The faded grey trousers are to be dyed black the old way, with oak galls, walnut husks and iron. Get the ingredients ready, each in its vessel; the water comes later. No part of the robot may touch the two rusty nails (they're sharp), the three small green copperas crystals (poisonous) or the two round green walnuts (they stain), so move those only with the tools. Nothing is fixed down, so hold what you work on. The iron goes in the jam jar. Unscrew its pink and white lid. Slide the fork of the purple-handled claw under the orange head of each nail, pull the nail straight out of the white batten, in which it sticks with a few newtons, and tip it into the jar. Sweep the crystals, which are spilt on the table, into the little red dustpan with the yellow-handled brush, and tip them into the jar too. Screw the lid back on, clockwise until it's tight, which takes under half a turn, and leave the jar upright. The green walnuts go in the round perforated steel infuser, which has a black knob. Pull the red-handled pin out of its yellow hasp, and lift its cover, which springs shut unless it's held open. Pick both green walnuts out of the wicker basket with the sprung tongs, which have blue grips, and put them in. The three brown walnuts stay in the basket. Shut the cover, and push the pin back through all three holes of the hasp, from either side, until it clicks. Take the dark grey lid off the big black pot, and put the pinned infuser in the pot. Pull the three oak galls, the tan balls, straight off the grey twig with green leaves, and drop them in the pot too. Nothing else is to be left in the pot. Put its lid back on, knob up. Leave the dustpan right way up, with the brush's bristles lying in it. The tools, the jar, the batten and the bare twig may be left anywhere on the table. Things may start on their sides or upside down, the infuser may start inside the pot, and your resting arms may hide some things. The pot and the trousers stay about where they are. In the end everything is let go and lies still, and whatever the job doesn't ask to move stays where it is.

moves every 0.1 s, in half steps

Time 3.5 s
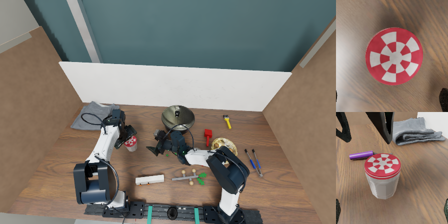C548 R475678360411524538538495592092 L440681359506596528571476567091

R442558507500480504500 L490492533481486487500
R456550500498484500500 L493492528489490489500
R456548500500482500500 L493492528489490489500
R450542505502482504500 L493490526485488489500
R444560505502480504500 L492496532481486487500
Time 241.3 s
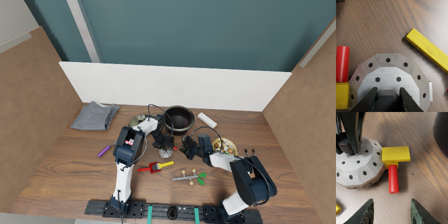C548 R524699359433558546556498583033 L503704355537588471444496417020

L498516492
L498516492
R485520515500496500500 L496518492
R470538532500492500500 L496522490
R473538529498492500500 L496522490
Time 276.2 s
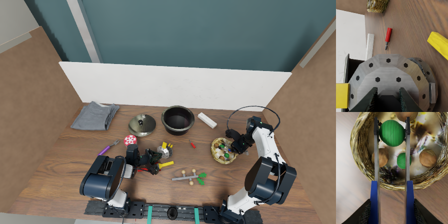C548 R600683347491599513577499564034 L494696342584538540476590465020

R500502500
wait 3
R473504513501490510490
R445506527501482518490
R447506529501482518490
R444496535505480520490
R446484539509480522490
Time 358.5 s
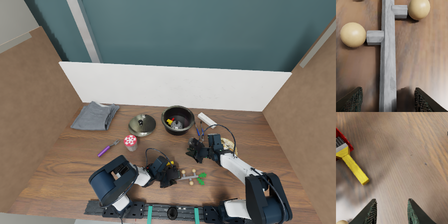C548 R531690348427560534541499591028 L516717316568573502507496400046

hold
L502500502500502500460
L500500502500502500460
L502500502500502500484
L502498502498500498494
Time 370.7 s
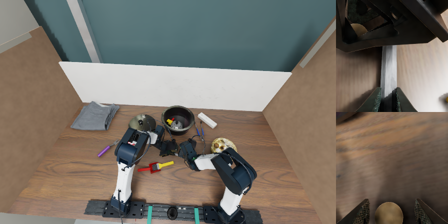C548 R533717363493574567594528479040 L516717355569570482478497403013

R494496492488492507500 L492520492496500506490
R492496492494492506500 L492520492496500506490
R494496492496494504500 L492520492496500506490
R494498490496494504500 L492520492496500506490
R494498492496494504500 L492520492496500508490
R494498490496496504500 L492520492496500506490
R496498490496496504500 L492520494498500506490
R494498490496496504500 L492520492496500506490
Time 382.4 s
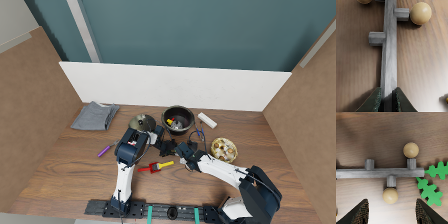C548 R538699343513585552598497481042 L516717355570569482478497402013

R499524482 L488532491497500510490
R499524482 L487532489497500512490
R499526482 L488532491497500512490
R499526482 L488532491497500512490
R501522484496500500500 L488532491497500510490
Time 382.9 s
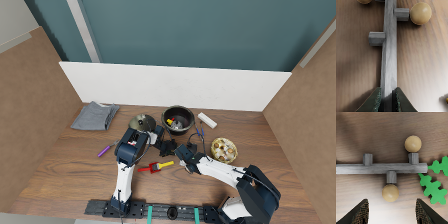C548 R537702341513585552598497481042 L516717355570569482478497402013

R501516486 L488532491497500510490
R499512488 L488532491497500512490
R499510488 L488532491497500512490
R499510488 L488532491499500512490
R499508490 L488532491497500510490
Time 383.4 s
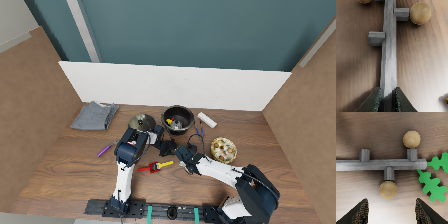C548 R538704340513585551598497481042 L516717355570569482478497402013

R498504494 L488532491497500510490
R498502496 L488532491497500510490
L488532491497500512490
L488532491497500512490
R504528504496500496500 L488532491499500512490
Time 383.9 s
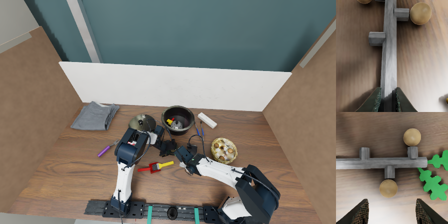C548 R537704340513585551598497481042 L516717355570569482478497402013

R511552511494500494500 L488532491499500510490
R514548507494500492500 L488532491497500510490
R514542507496498494500 L487532489497500510490
R507534514 L488532491497500512490
R509526512 L488532491497500512490
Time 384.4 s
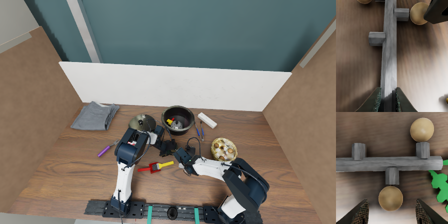C548 R537714342514586550598496481042 L516717355570569482478497402013

R510526507496498496500 L488532491497500512490
R509522512 L488532491497500510490
R508518510 L488532491497500510490
R512518507 L488532491497500512490
R510516509 L488532491497500512490
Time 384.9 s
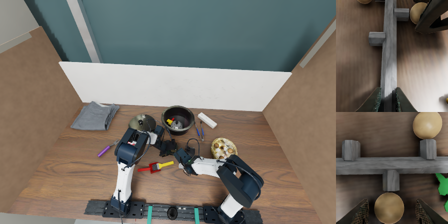C548 R538718343514586549598496481042 L516717355570569482478497402013

R510518509 L488532491497500512490
R502506506500500498500 L488532491497500512490
R498498502502500500500 L488532491499500510490
L488532491499500510490
L488532491497500512490
R504498502 L488532491497500512490
R504498502 L488532491497500512490
L488532491497500512490
R504498502 L488532491497500510490
L488532491497500510490
L488532491497500512490
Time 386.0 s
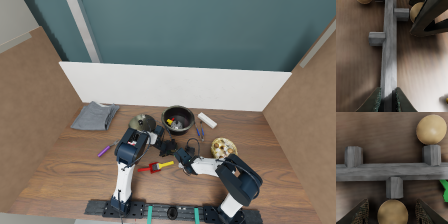C548 R537718344513585550598497481042 L516717355570569482478497402013

R502498500500500500468 L488532491497500512490
R502498500500500500468 L488532491497500512490
R500498500500500500485 L488532491497500512490
R500498500500498500488 L488532491497500510490
R500498500500498500488 L488532491499500510490
R500498500500500500488 L488532491497500512490
R493488484504500502490 L488532491497500512490
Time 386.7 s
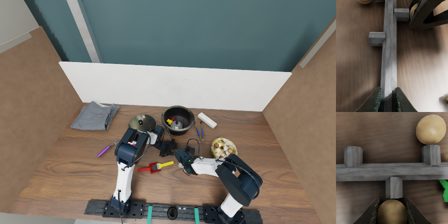C548 R537718344513585551598497481023 L516717355570569482478497402013

R486478469508502502490 L488532491497500512490
R486480457506502502490 L488532491497500512490
R482480457506504504490 L486532493499498514490
R486484463506506506490 L486532493499498514490
R490486460506506504490 L486532493499498514490
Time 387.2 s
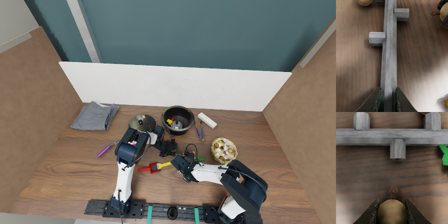C548 R535716334513585551598496482023 L517717354571568481477497403013

R490488460506506504490 L486532493499498514490
R490488462506508506490 L486532493499498514490
R485480479506506508490 L486532493499498514490
R480470493506506510490 L486532493499498514490
R487442511506506506490 L486532493499498514490
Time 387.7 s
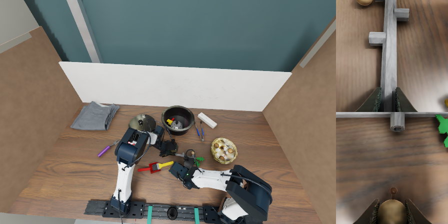C548 R534715327513585551598496482023 L517717354571568481477497403013

R493416522508506504490 L486532493499498514490
R486380547514508505490 L486532493499498514490
R481360561518508507490 L486532493499498514490
R485360569516510503490 L486532493499498514490
R487364567514510499490 L486532493499498514490
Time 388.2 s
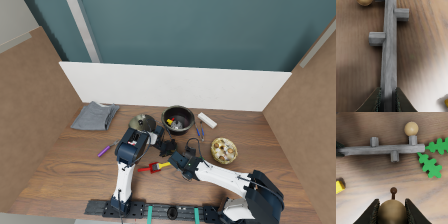C548 R534693333517583553597496477023 L517717354571568481477497403013

R488366571514510497490 L486532493499498514490
R488368573516510497490 L486532493499498514490
R491386591518514495490 L486532493499498514490
R493402604520516491490 L486532493499498514490
R493432608519518489490 L486532493499498514490
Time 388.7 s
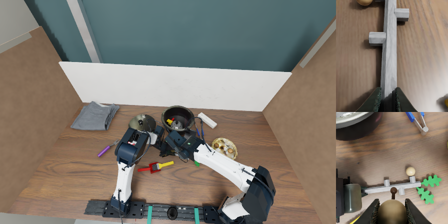C548 R532670349524578558594496467023 L517717354571568481477497403013

R495454602519516489490 L486532493499498514490
R497468596519516489490 L486532493499498514490
R500474570514512491490 L486532493499498514490
R498476574516514495490 L486532493499498514490
R494478584518518495490 L486532493499498514490
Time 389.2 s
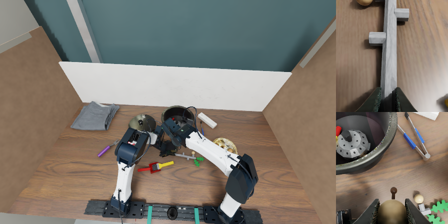C548 R530666364533572562591495458023 L517717354571568481477497403013

R497482596520522495490 L486532493499498514490
R495502594514520493490 L486532493499498514490
R495516590510516496490 L486532493499498514490
R492526586508514496490 L486532493499498514490
R494534584510514494490 L486532493499498514490
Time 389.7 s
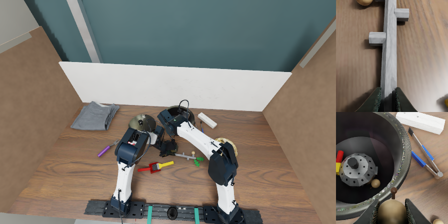C548 R528670381541567561586493450023 L517717354571568481477497403013

R494536584514516495490 L486532493499498514490
R496534580514516495490 L486532493499498514490
R501520562514514497490 L486532493499498514490
R503516552514512497490 L486532493499498514490
R500512548514512499490 L486532493499498514490
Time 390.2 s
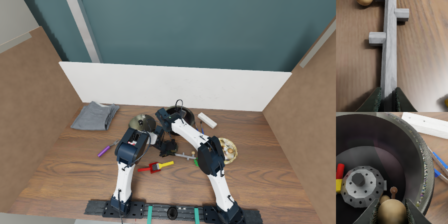C548 R527678392547563561583493444023 L517717354571568481477497403013

R500514546512510499490 L486532493499498514490
R502518542510510498490 L486532493499498514490
R504514536510510499490 L486532493499498514490
R504510532510508499490 L486532493499498514490
R506508530510508499490 L486532493499498514490
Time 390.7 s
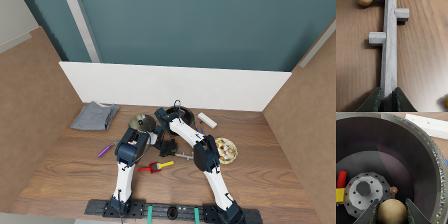C548 R526682397550561562581493441023 L517717354571568481477497403013

R504506530510508499490 L486532493499498514490
R504508530508508500490 L486532493499498514490
R503510528508508500490 L486532493499498514490
R505508522506506500490 L486532493499498514490
R507504518506506500490 L486532493499498514490
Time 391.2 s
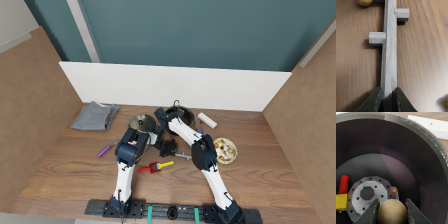C548 R526684399551560562580494440023 L517717354571568481477497403013

R507500516506504500490 L486532493499498514490
R507500516506504500490 L486532493499498514490
R507500514504504500490 L486532493499498514490
R507502512504504500490 L486532493499498514490
R505500512 L486532493499498514490
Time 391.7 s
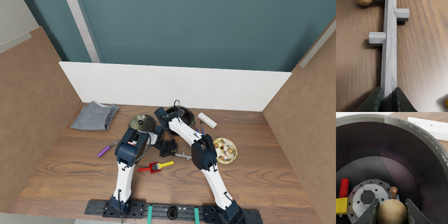C548 R526684400552559562579495439023 L517717354571568481477497403013

R502500508 L486532493499498514490
R500500504 L486532493499498514490
L486532493499498514490
L486532493499498514490
L486532493499498514490
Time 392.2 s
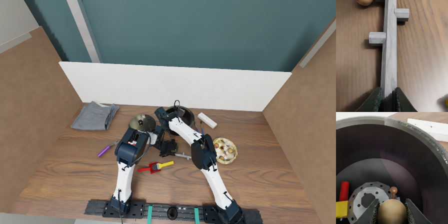C548 R527684401552558562579496438023 L517717354571568481477497403013

L486532493499498514490
R500500500500500500520 L486532493499498514490
R500500500500500500520 L486532493499498514490
R500500500500500500513 L486532493499498514490
L486532493499498514490
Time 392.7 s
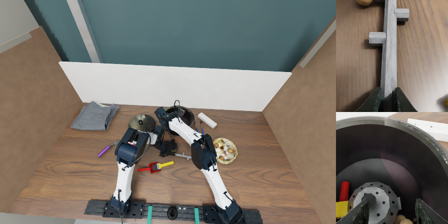C548 R527684401552558562579496438041 L517717354571568481477497403013

L486532493499498514490
L486532493499498514490
R508466466490488504500 L486532493499498514490
R519432431481476511500 L486532493499498514490
R526416413477470513500 L486532493499498514490
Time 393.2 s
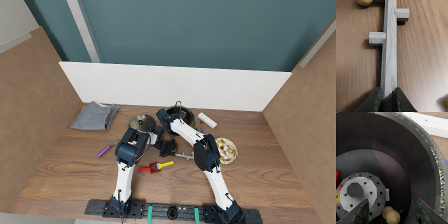C548 R529683395549563560581492442041 L517717354571568481477497403013

R524398419483468519500 L486532493499498514490
R522420421483470517500 L486532493499498514490
R513462441482476509500 L486532493499498514490
R513490437480474507500 L486532493499498514490
R522502423476472507500 L486532493499498514490
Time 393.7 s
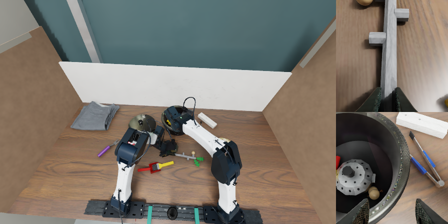C548 R535672383537571560588494454041 L517717354571568481477497403013

R530494410477468511500 L486532493499498514490
R515480437487474511500 L486532493499498514490
R511492437487474511500 L486532493499498514490
R514518429483472511500 L486532493499498514490
R524532415479470511500 L486532493499498514490
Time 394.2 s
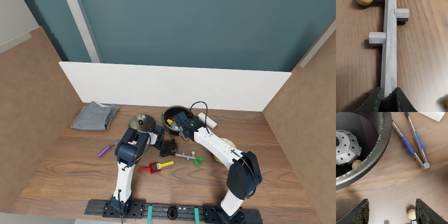C548 R541673370526579556594494466041 L517717354571568481477497403013

R513516439485476511500 L486532493499498514490
R506528452488480509500 L486532493499498514490
R504552456490482506500 L486532493499498514490
R513574447488482505500 L486532493499498514490
R508548458490484504500 L486532493499498514490
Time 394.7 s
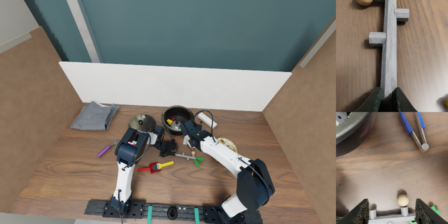C548 R544683362519583553596495473041 L517717354571568481477497403013

R506544464492486506500 L486532493499498514490
R502550468494486508500 L486532493499498514490
R508564462492486504500 L486532493499498514490
R506552464490486502500 L486532493499498514490
R503540472494490504500 L486532493499498514490
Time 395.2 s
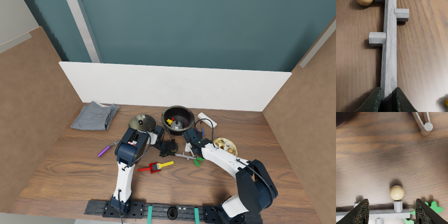C548 R546695357516584551597496477041 L517717354571568481477497403013

R501532482496492504500 L486532493499498514490
R503534482496492504500 L486532493499498514490
R503532482496492502500 L486532493499498514490
R503530480494492502500 L486532493499498514490
R501528480492494500500 L486532493499498514490
